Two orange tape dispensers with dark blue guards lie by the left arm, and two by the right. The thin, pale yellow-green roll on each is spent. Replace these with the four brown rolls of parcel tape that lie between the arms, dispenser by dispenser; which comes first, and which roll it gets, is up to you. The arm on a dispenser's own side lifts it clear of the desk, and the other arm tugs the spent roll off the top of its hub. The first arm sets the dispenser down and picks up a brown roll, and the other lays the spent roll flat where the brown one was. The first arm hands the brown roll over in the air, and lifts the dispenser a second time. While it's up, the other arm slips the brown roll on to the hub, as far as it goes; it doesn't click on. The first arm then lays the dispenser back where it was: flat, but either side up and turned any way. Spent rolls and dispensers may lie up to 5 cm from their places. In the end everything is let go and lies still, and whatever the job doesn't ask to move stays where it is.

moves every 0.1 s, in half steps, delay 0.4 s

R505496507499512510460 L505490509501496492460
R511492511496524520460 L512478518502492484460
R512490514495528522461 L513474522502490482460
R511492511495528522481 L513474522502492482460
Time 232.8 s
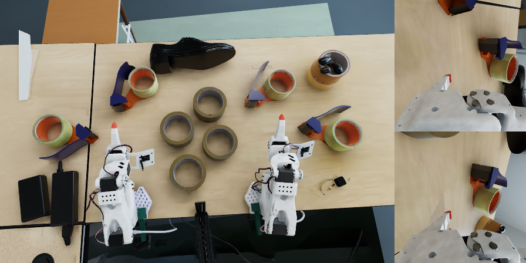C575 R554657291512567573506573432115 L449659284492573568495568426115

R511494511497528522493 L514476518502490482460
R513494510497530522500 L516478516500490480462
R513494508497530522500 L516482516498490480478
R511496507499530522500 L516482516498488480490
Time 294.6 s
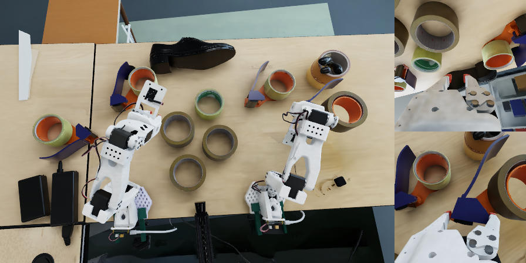C575 R574644304526587542409508540053 L473636297521581554591504458018

R521556491496510503490 L486518498494496503500
R507552493496504503490 L488514499496496502500
R498546496496502503490 L490512499496496502500
R498538496496502503490 L492512499496496502500
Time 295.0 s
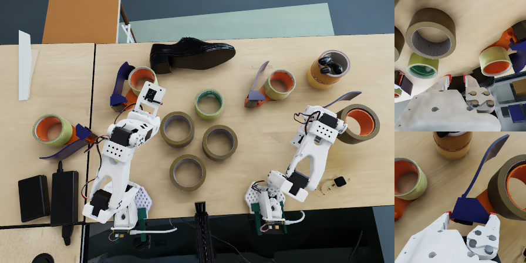C575 R584650302532587538417507555053 L472639298519583552591505460018

R498530496496500503490 L494510501
R498526496 L492510501496496502500
R498522496 L490510499496496503500
R498524496 L490512499496496503500
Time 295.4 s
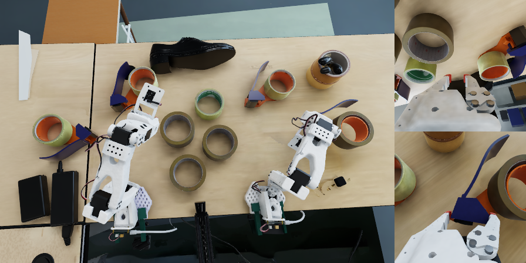C575 R586658301533587537419507558053 L470641298517585551592505461018

R498524496 L492512499496498503500
R498524496 L492512499
R498520496 L492510497496496502500
R498514496 L492508499496496502500
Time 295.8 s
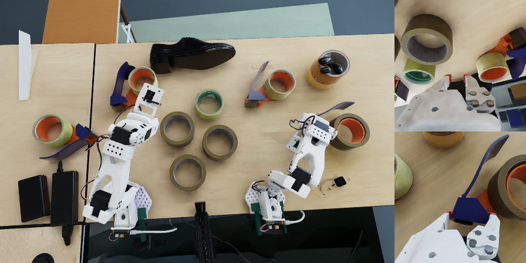C575 R586662301533587537418507557053 L470642298516585550592505461018

R499510494 L494504499
R498508496 L494504499
R499508494 L494504499
R498506496 L494504499
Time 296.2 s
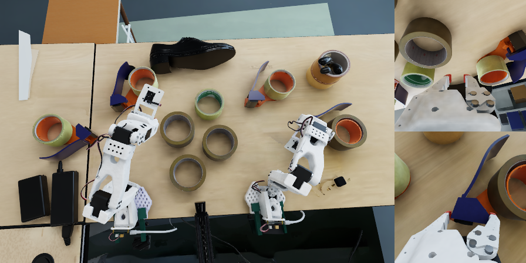C575 R586665301533587537418506557053 L469644298515586549592506461018

R498506496 L496502500
R498506496 L498502498
R498504496
R498504498
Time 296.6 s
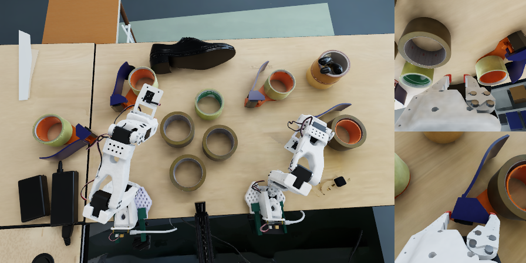C575 R586665301532587536418506557053 L469644298515586549592506462018

hold
hold
R493508495493502505516
R485516492489504511516
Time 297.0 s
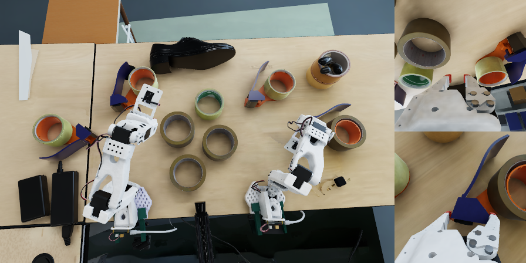C575 R586665301532587536418506557053 L469644298515586549592506462018

R487500492493502507514
R489486491498500502505
R482458480
R474440469
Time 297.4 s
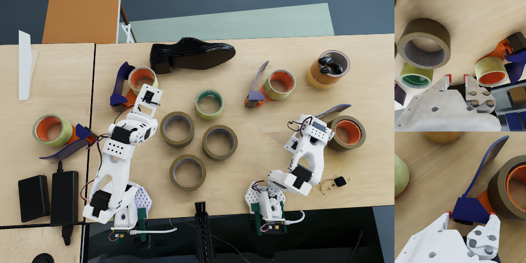C575 R586665301532587536419506558058 L469644298515586549592506462018

R466446482496490502500
R458462497496480500500
R452474510496474500500
R451482518496470500500
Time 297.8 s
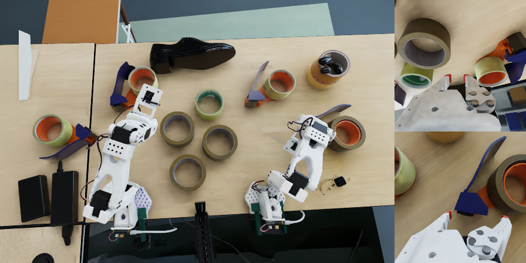C575 R583657298531588536419505559068 L469644298515586549592506462018

R445496524492466501500
R440504527490462501500
R438508531492460499500
R438510533494462499500
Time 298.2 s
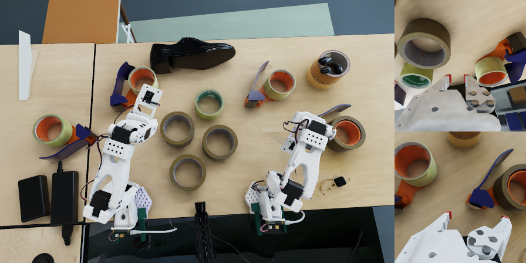C575 R574649300526587541411506545068 L469644298515586549592506462018

R459508519494476499500
R462510516494478499500
R452512516494474499500
R452512516494474499500
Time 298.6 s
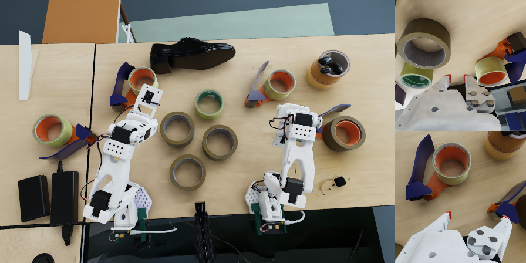C575 R562649306517588545403507522068 L469644298515586549592506462018

R462512512496478498500
R469512506496482500500
R475512503494486499500
R479510504494488499500
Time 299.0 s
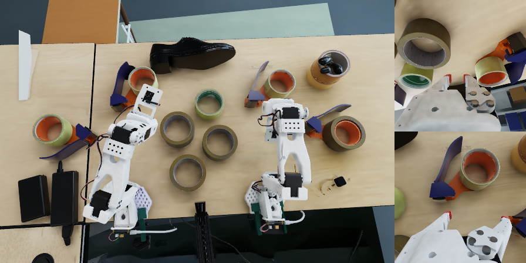C575 R553649311509588547400507505068 L469644298515586549592506462018

R484510502496490500500
R484510500496492500500
R484512500494492499500
R486512500494492499500
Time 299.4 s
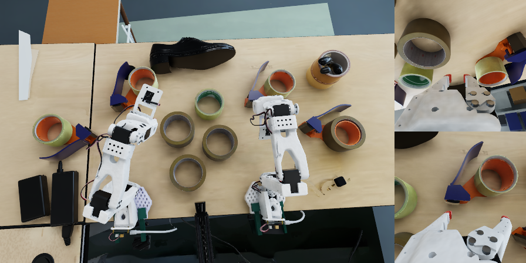C575 R547650313504588547401508494068 L469644298515586549592506462018

R488508501494492497500
R492508499494496499500
R498508496
R499510494
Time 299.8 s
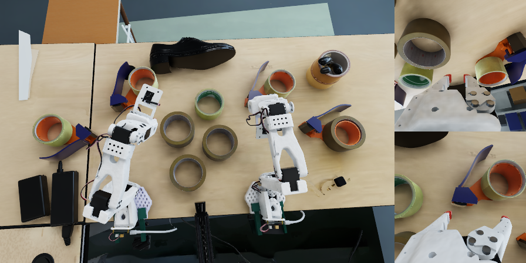C575 R544651314502588548401508489068 L469644298515586549592506462018

R498510496
R498508496
R501508494
R500506498
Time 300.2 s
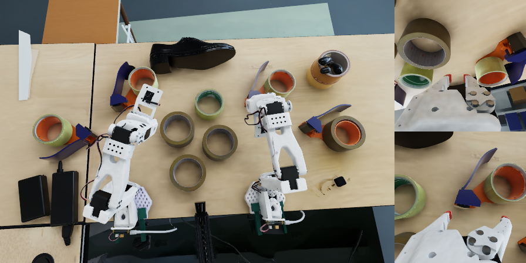C575 R543651314501588548401508486068 L469644298515586549592506462018

R500506498
hold
hold
hold
R498516504500496500500
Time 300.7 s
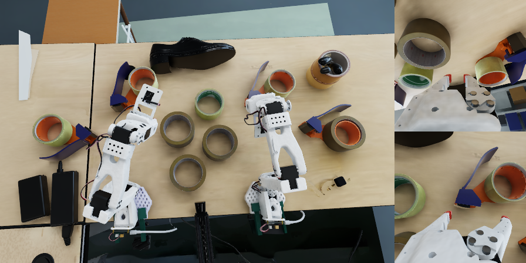C575 R542651314501588547401508486068 L469644298515586549592506462018

R495534507498496500500
R494542515
R498536518
R500530514
R501524512
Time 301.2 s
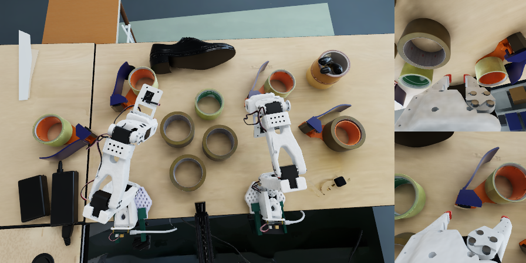C575 R542654315500588547401508485068 L469644298515586549592506462018

R501516506
R499512508
R499510510
R499512510
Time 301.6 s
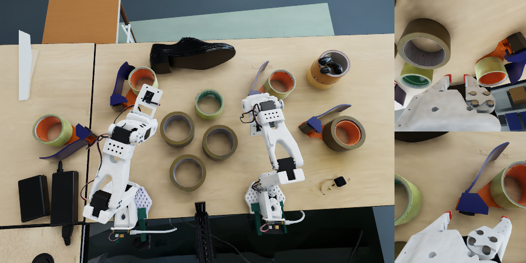C575 R542660318500589546402508485068 L469644298515586549592506462018

R501510512
R499510512504500500500
R499508510
R499504506
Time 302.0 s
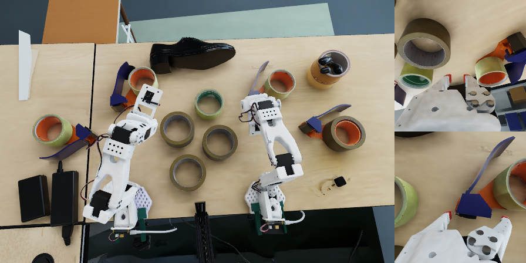C575 R542663319500589545402508485068 L469644298515586549592506462018

hold
R500498504
hold
R508498503502500498460 L513494495502506498492
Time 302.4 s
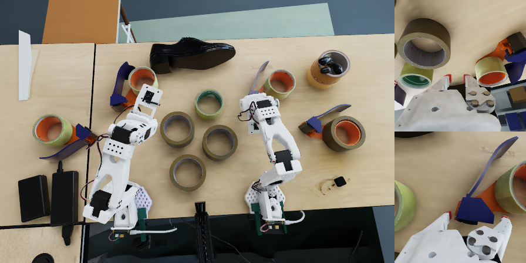C575 R542665320500589546402508485068 L469644298515586549592506462018

R518496504502502498460 L526488489502512496492
R514496504502502498460 L528484485504514497495
R506498503502500498460 L528484483504514497500
R506498503502502500460 L526482485505512495500
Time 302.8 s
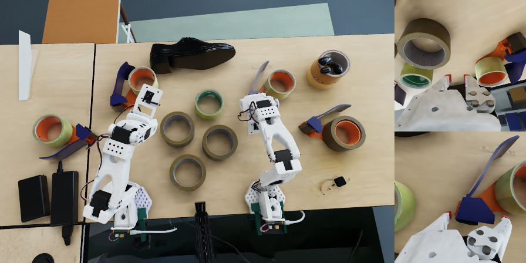C575 R542665321500589546402509484059 L469644298515586549592506462015

R506496503502502500460 L524484485505512495500
R505482505506502501490 L524482485507512495500
R503464508510500501490 L524482485505512495500
R503444504506502499490 L524484485505514495500
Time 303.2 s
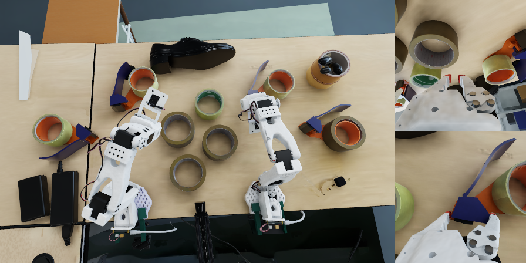C575 R542665321501588547402509484053 L472643295519586548590505456010

R503420506508502499490 L522484483505514495500
R487414505512494501490 L521484480505512495500
R472424495512488501490 L521482480505512495500
R458438481510480501490 L521482480505514495500
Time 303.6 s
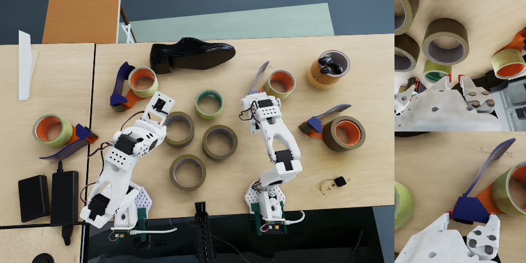C575 R543664320501590544402509484053 L477640292525584548586504449010

R447444475510474501490 L521484480505514495500
R441452469510472503490 L519484480505512495500
R442458465508472503490 L517484480503512494500
R463470475506480503490 L512486487503508494500
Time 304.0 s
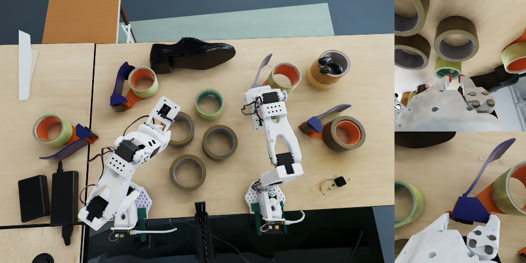C575 R539651318499590544403510478053 L481638288531582548581503442010

R465472476508480503490 L512488487503508494500
R452470462509472505490 L514486482503510494500
R458472467509476505490 L512488485503510494500
R466478466505478505490 L510488485505510495500
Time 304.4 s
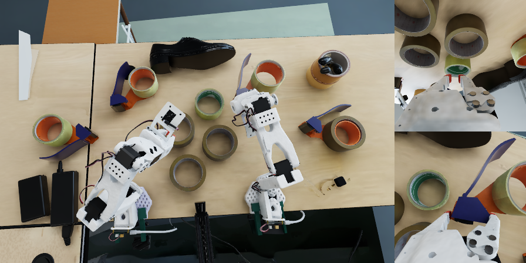C575 R528646311491590543408509461053 L483636285536581547578502437010

R459478455503472504490 L512486481503510494500
R462480461505474505490 L510490485502508496500
R469482458505476505490 L510490485502510496500
R464482447503470504490 L511488479503512494500
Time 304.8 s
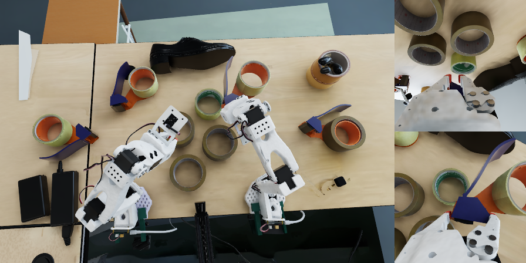C575 R521643306484589543414509449053 L485634283540579546575501433010

R471482458505474507490 L508488485502508496500
R477484457505476507490 L508488485503508494500
R473484442503468506490 L510488481503510494500
R477484457503476506490 L508490485500508496500
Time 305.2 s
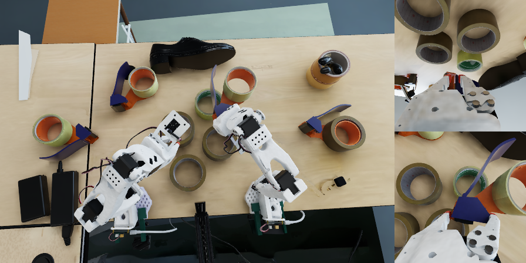C575 R513641297476589539425508434053 L487633280544578544571500429010

R485486458503476506490 L508490485500508496500
R481486441503466506490 L509488479503512494500
R481486427503460508490 L509486477503512494500
R486488430501462508490 L507488477501512494500
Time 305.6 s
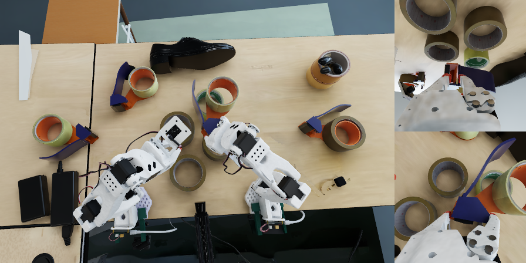C575 R507640286466588532441507420053 L488631277549576542567499426010

R492488433501462508490 L507486479503512492500
R498488435499464508490 L507486479503512494500
R501490460501478508490 L504492484500508496500
R502492466501480506490 L504490486501506494500
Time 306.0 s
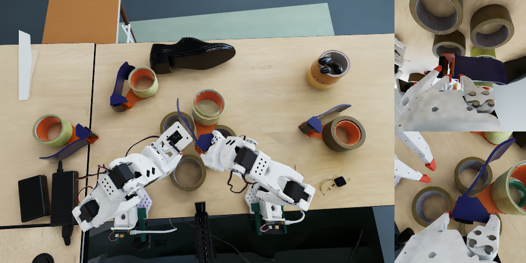C575 R503639275458588524459505409053 L489630274553575540562498422010

R503490462501476508490 L504492484500508496500
R503488460501476508490 L504492484500508496500
R505490476499486506490 L501492490500506496500
R504492480499488506490 L501492492502506496500
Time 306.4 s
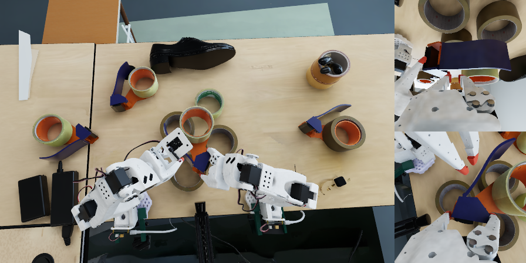C575 R502639264453587513479504402053 L490628271557573537557497418010

R506492481499488508490 L501492490500506496500
R506492481499488506490 L501494490500506496500
R504492484499490506490 L503494490500506496500
R504492484499490506490 L503494490500506498500
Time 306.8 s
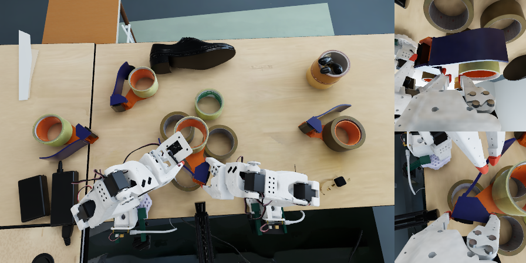C575 R503638257450587506493503400053 L490628269559573535555496416010

R504492482499490508490 L503494492
R504492484499490508490 L501494492500504496500
R503492488499492506490 L501494492
R501490494499496506490 L501496494
